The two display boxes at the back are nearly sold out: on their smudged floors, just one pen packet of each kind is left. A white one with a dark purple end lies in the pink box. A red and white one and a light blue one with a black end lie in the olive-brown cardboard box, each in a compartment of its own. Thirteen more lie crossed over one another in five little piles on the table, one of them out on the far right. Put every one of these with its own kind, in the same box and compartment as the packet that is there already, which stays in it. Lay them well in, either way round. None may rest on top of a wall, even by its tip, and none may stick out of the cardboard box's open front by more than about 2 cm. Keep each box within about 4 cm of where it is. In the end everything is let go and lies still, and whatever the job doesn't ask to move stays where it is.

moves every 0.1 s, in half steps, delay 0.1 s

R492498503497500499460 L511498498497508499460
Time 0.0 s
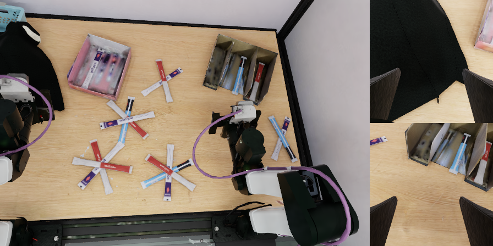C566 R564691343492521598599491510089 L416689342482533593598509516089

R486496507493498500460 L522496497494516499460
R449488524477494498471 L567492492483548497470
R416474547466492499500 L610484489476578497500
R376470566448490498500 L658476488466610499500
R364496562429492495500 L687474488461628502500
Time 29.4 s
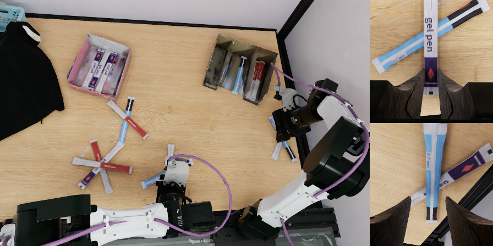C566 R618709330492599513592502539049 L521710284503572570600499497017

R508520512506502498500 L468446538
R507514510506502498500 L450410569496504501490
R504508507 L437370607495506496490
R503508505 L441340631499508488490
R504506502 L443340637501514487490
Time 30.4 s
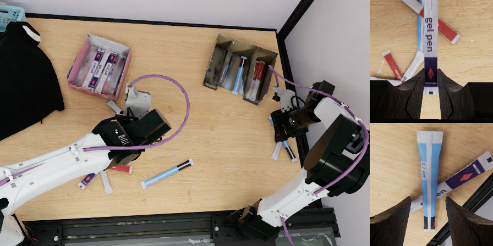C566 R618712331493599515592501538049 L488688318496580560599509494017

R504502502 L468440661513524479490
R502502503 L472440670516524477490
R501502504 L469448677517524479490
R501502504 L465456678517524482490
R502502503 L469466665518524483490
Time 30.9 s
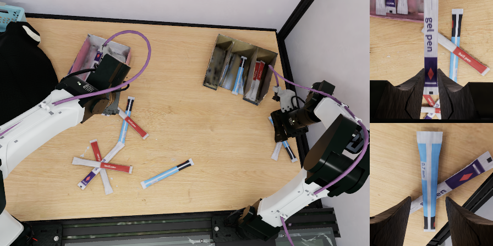C566 R618712331493599515592501538048 L471686342502584554599505488017

L475472656519522485490
L494484620522520486490
L507490594523516487490
L522492569524512486490
L528490563525510488490
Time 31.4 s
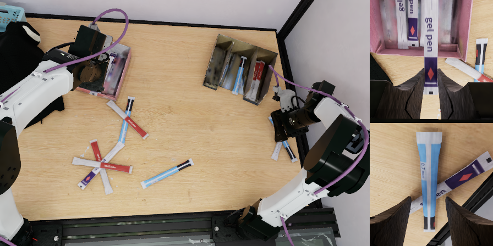C566 R618712332493599515592501538048 L462691358507586551598503481017

L525492558525506488490
L521496553524504489490
L520488552521502488490
L520478552523502487490
L521470553523500487490
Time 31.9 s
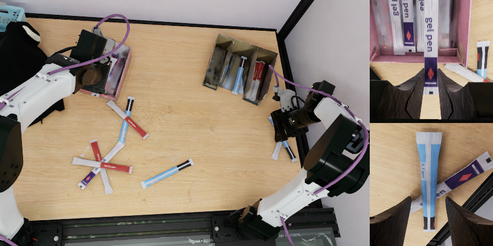C566 R618712332493599516592501538048 L462695358509585552598503478017

L520468552523500487490
L519468550521500488490
L519468550521500488490
L517470547519500489490
L514472543518500491490
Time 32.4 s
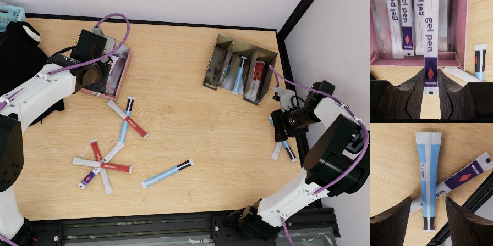C566 R618712332493598516592501538048 L463695360510584553598502478017

L512472535514500493490
L509476528513500494490
L507482517508500497490
L502492506
hold
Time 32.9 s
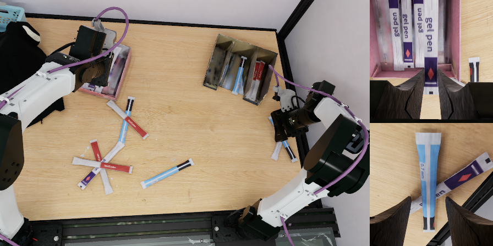C566 R618712332493598516592501538048 L465692365514579560597500478017

hold
L499502496
L499502496
L499502496
L499502496
L498502497
L499502496
L498502497
L498502497
R500502500500500500485 L496520505489498502490
R501502502500500500485 L496540515482498505490
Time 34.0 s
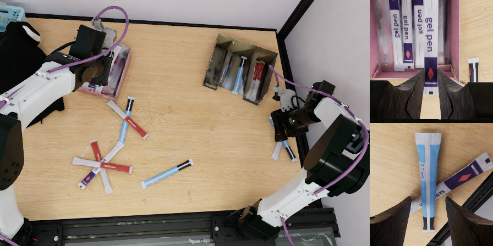C566 R618712332493598516593500538046 L465692365514579560597500478017

R499502498498500501465 L498558523482498505490
R496504493497500502474 L496576519483498504490
R496502491497500502481 L493576500494500502490
R495502489495500503492 L495562496506500498490
R486492490495500503492 L498544497518500495490
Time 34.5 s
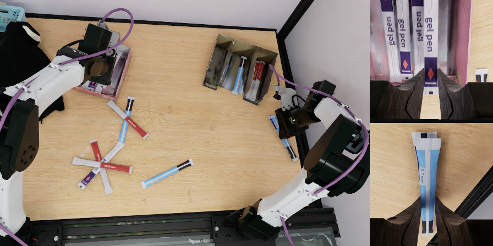C566 R619712333494598518593499538017 L465702369511584554598501478017

R479480490495500503492 L499536498524500493490
R438440491495502503490 L501514504524500493490
R401400492495504503490 L502496506523500494490
R355376499498506501490 L502496506517500496490
R337362505502510496490 L500496500511500498490
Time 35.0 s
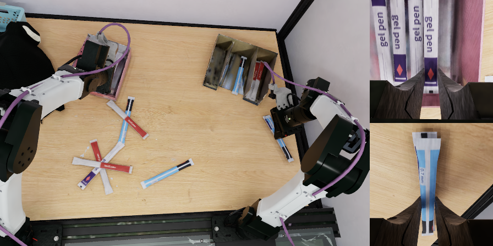C566 R610708332491599514592503539017 L465709369514578561598500478017

R348398503504516495490 L498498494506500498514
R368438497501520494490 L497498492503500501510
R418478497500522493490 L496498491503500501508
R457502497501522490490 L497498488
R492514498503518491490 L498486489
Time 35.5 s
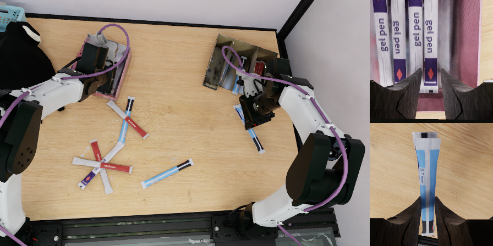C566 R581697333489598513592505539017 L465709370515575564598499478027

R508520509508514490490 L499476491
R514516517509508489490 L499434496498500501520
R514512522512506489490 L499392498500500500520
R514504522509504489490 L486348490504498499516
R513498520509504489490 L473318485511494498500
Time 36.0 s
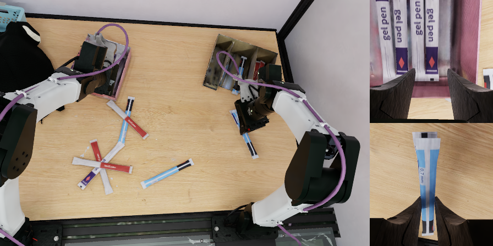C566 R579702331490599513594505534017 L464704367514578561598500478046

R514492517508504490490 L432314449513488498500
R514490517508504490490 L398324419512480499500
R513490516508504490490 L371350394509476499500
R512490514506504491490 L359380375504474502500
R511490512506502491490 L359432373502474503500
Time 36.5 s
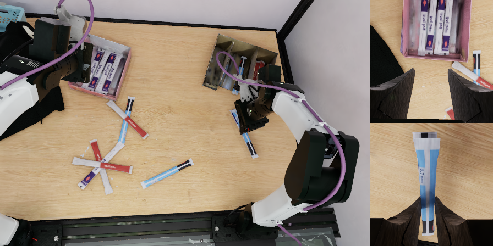C566 R580702332491599514594504533017 L450668356510569572599498487047

R507490510506502494490 L364474372499474503500
R504490509505500497490 L378506382498478504500
R501490509 L391514395499482503500
R498492508 L430514431501492502500
R497492507 L461516459
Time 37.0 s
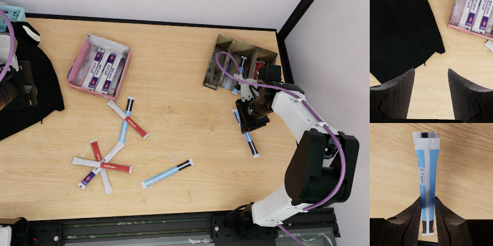C566 R581702332494599515595501532017 L423661332494565576600499508047

R497492507 L491514487497506499500
R499492506 L503514501496508501500
R500492507 L504508507497506499500
R502492506 L504506507
R501492504 L504506507
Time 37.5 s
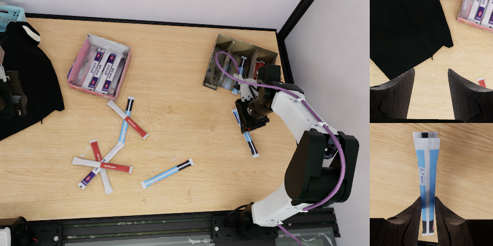C566 R581702333494599515595501532017 L419662328493565576600500509047

R501494502 L504506507
R501496502 L503504508
L502504506
L500502507
L499496506
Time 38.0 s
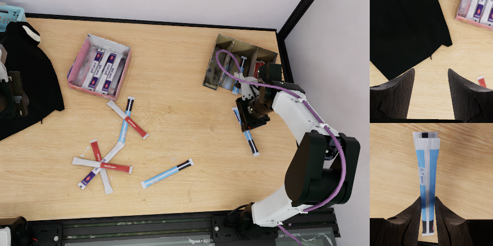C566 R581701333494598517595500532017 L420663328495566575600499507047

L498494504
L498492504
L498492504
R500516500 L498492504
R498532501 L499492503
R499548503 L499492503
R499566498 L499492503
R498572489493500500490 L499492503
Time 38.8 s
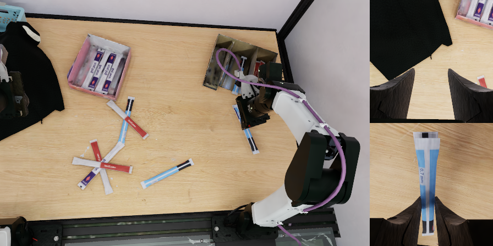C566 R581702336495598520595499532017 L420664329495566575600499507047

R498572482490500499490 L499492503
R499552484490500499490 L499492503
R498538487493500500490 L499494503
R499532484493500500514 L499496503
R499530481493500500514
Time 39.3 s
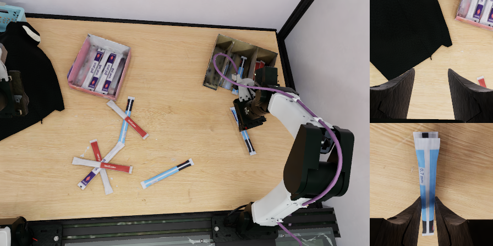C566 R581707336495598520595499532017 L420663329495566575600499507047

R498530479490500499512
R499530477490500499500
R497528478490500499500
R499520484493500500500
R500508493
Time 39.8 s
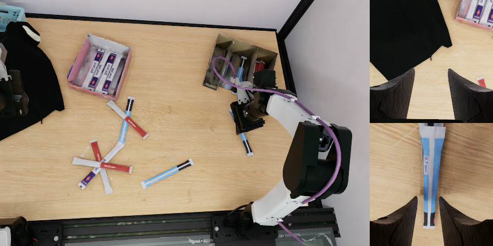C566 R581710335494598518595500532030 L420663329495566575600499507047

hold
hold
R504490499503504501500
R509480496506506501500
R534442487517524503514
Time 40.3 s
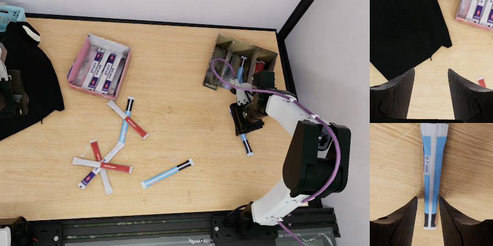C566 R581711334494599516595500532030 L420663329495565575600499507047

R560402479529540507514
R594376471548562507515
R609374465557574505505
R606420453558578504500
R603460455557578503500
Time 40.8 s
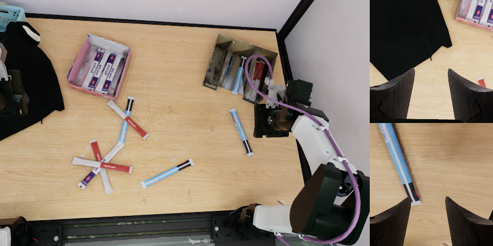C566 R596696327503593538600496502048 L420663329495565575600499507047

R590502466555570499500
R586520481553564493500
R564516505547546490500
R552502523538532489500
R541480535531518489500
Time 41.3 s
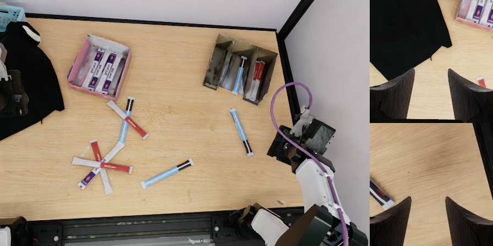C566 R609702315522583551593499462048 L420663329495565575600499507047

R535470534527512489500
R526474524519508492500
R519480514513508494500
R515482512511506495500
R514484510509506496500
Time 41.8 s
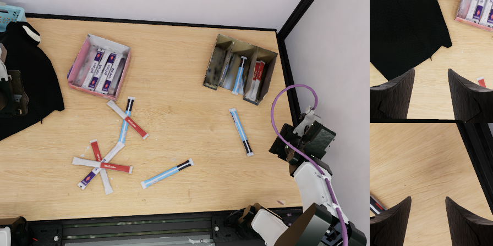C566 R612701318527578557591500458048 L420662329495565575600499507047

R513484508509506496500
R509488506506504498500
R507492503
hold
hold
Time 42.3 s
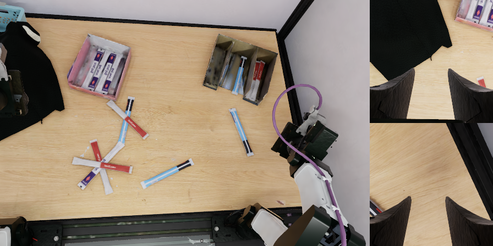C566 R614699319529575560590500456048 L420662329495565575600499507047

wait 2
R492488503500494500500
R485478503498490501500
R456468506494466502500
R429462509489444502500
R393480516485416503500
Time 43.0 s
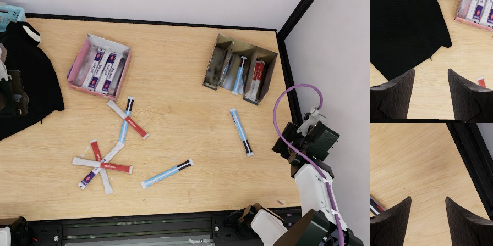C566 R612697319528575560591499459048 L420662329495565575600499507047

R363504515479396504500
R360546507476394504500
R369574501476398504500
R405576499481424503500
R433570494488446503500
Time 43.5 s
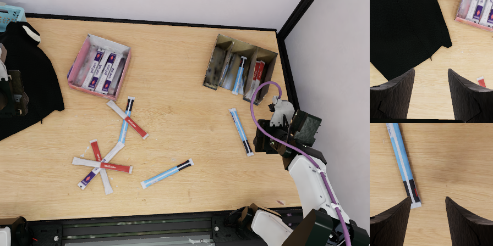C566 R592700323495581558599498512048 L420662329495565575600499507047

R462550497497468502500
R477538501501478502500
R481530503502484503500
R481526503502486503500
R480524499501488504500
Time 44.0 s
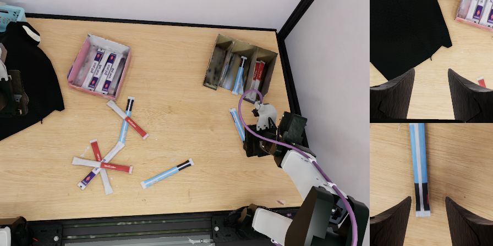C566 R588708322487583554597498525048 L420662329495565575600499507047

R480520499499488506500
R480516499499488506500
R481514496498488504500
R479510494498490504500
R480510492496490505500
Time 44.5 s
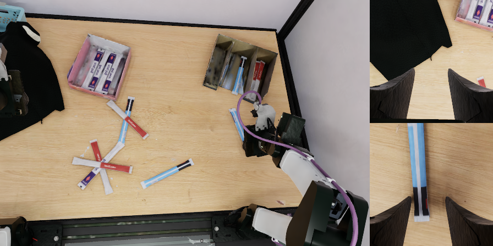C566 R588710323487583555597498526048 L420663329495566575600499507047

R480512492496490505500
R482512491496490505500
R487510492496492505500
R491506494497496502500
R494506492
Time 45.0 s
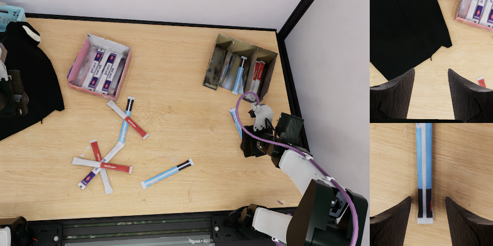C566 R586711323484582555596499530048 L420663329495566575600499507047

R496506491
R499506491
R499506491
R499506491
R499506491
R499506491
R499506491
R499506491
R499506491
R497500492496500501486
R496494491496500501486
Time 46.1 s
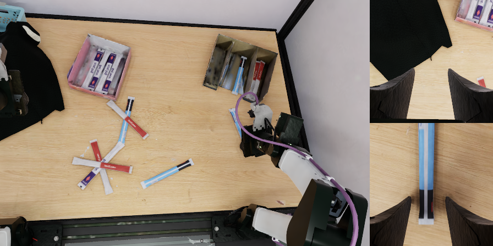C566 R586711324483582555595499530047 L420663329495566575600499507047

R496492491496500501484
R499490491497502502493
R499490491497502502495
R498490494
R499490496
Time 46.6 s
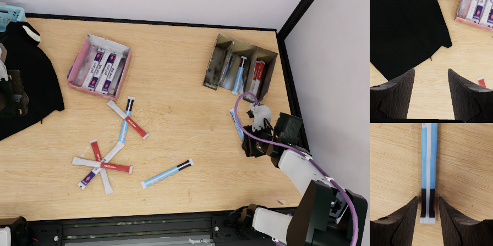C566 R585711323483583554595499531029 L420663329495566575600499507047

R499490496
R499490496
R501490497
R502490503
R503490508
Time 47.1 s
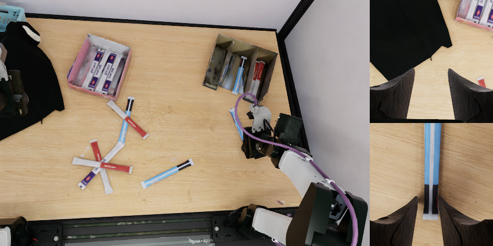C566 R585711321482584552595501531029 L420663329495566575600499507047

R503490512
R503490512
R504490514
R504490514506502498500
R504490514506500498500
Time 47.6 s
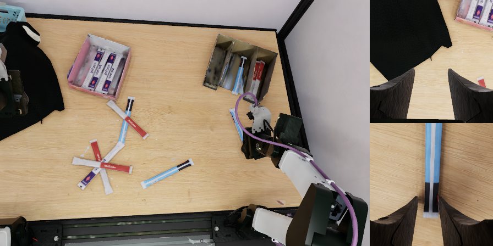C566 R585711320482584551595502531029 L420663329495566575600499507047

R506490516506500498500
R504488514508502497500
R504486514508502497500
R504488514508502497500
R504490514505502497500
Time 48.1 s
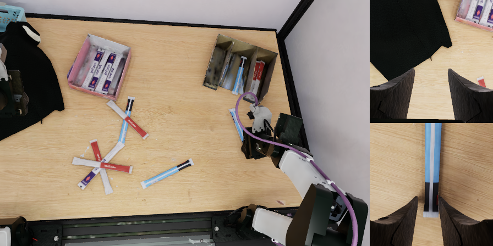C566 R585710321482584551595502530029 L420663329495566575600499507047

R503494512
R503494512
R504496509
R506498508
R506498508
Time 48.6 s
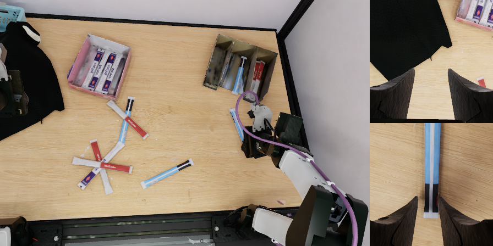C566 R584709321482584552596502529029 L420663329495566575600499507047

R504498507
R503498508
R502498506
R501500504
R501500502
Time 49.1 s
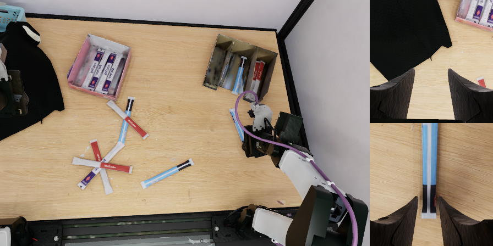C566 R585709322484584552596501529029 L420663329495565575600499507047

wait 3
R499504498
R499504498
R499504498
R499504498
R499504496500500500480
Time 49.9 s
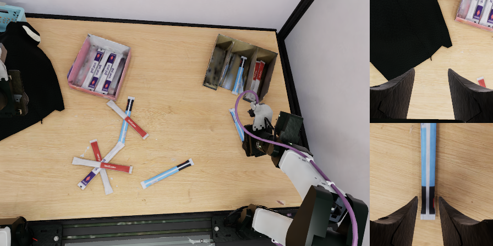C566 R585709323484583553596500529029 L420663329495565575600499507047

R499504496500498500480
R499504496500498500486
R498506494498498501493
R498506494498500501493
R498506494498500501493
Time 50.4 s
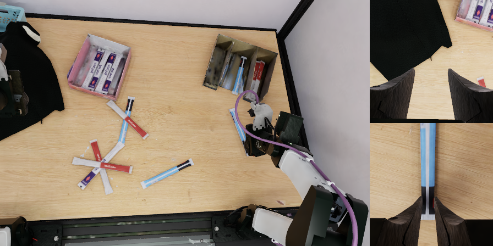C566 R585709323484583554596500529016 L420663329495565575600499507047

R501492504504500499490
R503480515509500499490
R504466521512500497490
R507452524515500497490
R506450520513500498490
R503450512509500499490
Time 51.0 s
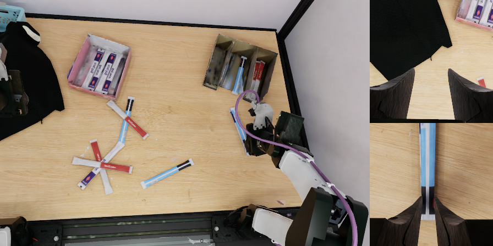C566 R585707324485582556596498529016 L420663329495565575600499507047

R499464506
R498476501
R498482501
R499482503
R499480506
